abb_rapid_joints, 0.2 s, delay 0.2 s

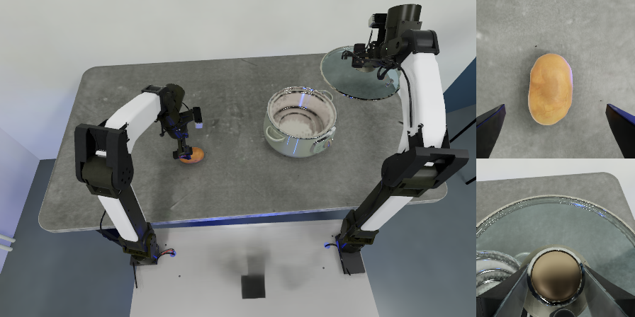R joints -6 93 110 -60 0 -1, 434 -357 330, 69 -9 -71, -12 -99 1, 45. L joints -15 102 78 -62 8 67, 326 187 95, 1 -17 -98, -99 -14 1, 87. Camera -183 41 845, 52 -2 -86, -6 -100 0
T_ROB_R: MoveAbsJ [-6.4,93.5,109.9,-59.9,0.3,-0.7], vmax, fine, tool0;
T_ROB_R: g_MoveTo 44.6;
T_ROB_L: MoveAbsJ [-14.7,101.8,78.4,-61.7,8.4,66.8], vmax, fine, tool0;
T_ROB_L: g_MoveTo 87.3;

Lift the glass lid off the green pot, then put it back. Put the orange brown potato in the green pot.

T_ROB_R: g_MoveTo 0.0;
T_ROB_L: MoveAbsJ [-16.8,108.6,74.8,-54.1,3.8,71.1], vmax, fine, tool0;
T_ROB_L: g_MoveTo 88.0;
